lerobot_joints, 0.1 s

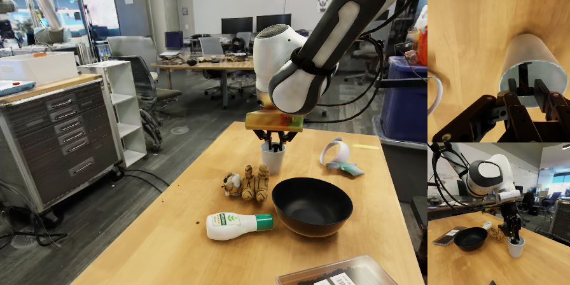R joints 13 33 -34 -117 -4 152 72, 573 -261 89, 1 -34 -94, 99 11 -3, 22. Camera 425 440 433, 41 -81 -42, -90 -43 -5
{"j1.pos": 12.7, "j2.pos": 33.0, "j3.pos": -33.7, "j4.pos": -117.1, "j5.pos": -4.1, "j6.pos": 151.8, "j7.pos": 71.6, "grip.pos": 27}

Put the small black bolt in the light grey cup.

{"j1.pos": 11.2, "j2.pos": 35.9, "j3.pos": -32.4, "j4.pos": -115.8, "j5.pos": -3.2, "j6.pos": 155.0, "j7.pos": 71.9, "grip.pos": 1}
